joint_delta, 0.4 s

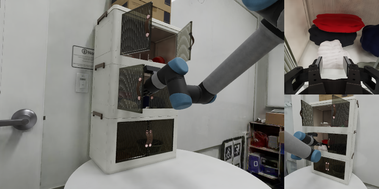R joints -185 -51 89 -192 -83 -3, 853 96 389, 91 5 -42, 6 -100 0, 40. Camera 147 562 389, 82 -57 0, -57 -82 5

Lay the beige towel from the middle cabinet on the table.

R502510485506498502499
